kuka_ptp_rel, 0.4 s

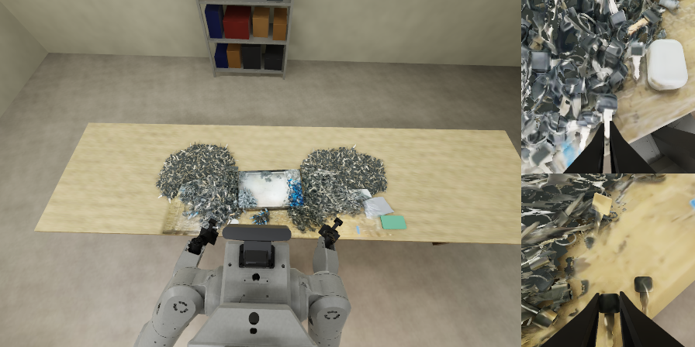R joints 35 -6 -15 125 -49 -46 -47, 318 -412 32, 45 -37 -81, -62 -79 2, 20. L joints -46 29 5 -129 12 44 14, 290 270 37, 54 -24 -80, -41 -91 0, 5. Camera 43 -13 1327, 44 2 -90, 4 -100 0

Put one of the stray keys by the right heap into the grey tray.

R: PTP_REL {A1 -2.95, A2 -2.56, A3 3.26, A4 1.79, A5 -0.55, A6 -5.64, A7 -0.15}
R: GRIP(0.0)
L: PTP_REL {A1 7.57, A2 2.03, A3 -3.02, A4 -0.83, A5 1.64, A6 7.04, A7 0.04}
L: GRIP(0.0)
